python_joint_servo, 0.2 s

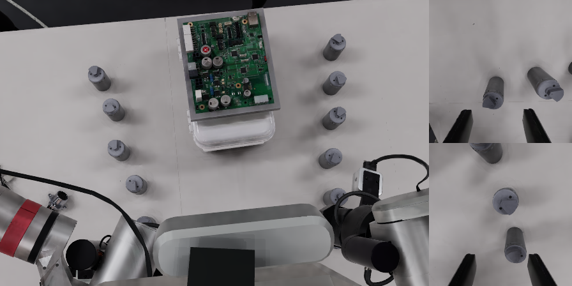R joints -46 -74 98 -131 -12 53 32, 110 -229 102, 8 10 -99, -36 -92 -13, 55. L joints -67 39 -107 -127 -147 -76 65, 82 112 108, -5 3 -100, 100 -5 -5, 54. Camera 134 -9 944, 18 -2 -98, -10 -99 0
right.servo_j([-0.810, -1.297, 1.718, -2.294, -0.218, 0.933, 0.561])
right.gripper.move(0.055)
left.servo_j([-1.168, 0.688, -1.860, -2.214, -2.566, -1.320, 1.137])
left.gripper.move(0.054)

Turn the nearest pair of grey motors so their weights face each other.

right.servo_j([-0.818, -1.284, 1.723, -2.293, -0.245, 0.956, 0.553])
right.gripper.move(0.054)
left.servo_j([-1.156, 0.674, -1.866, -2.207, -2.593, -1.327, 1.197])
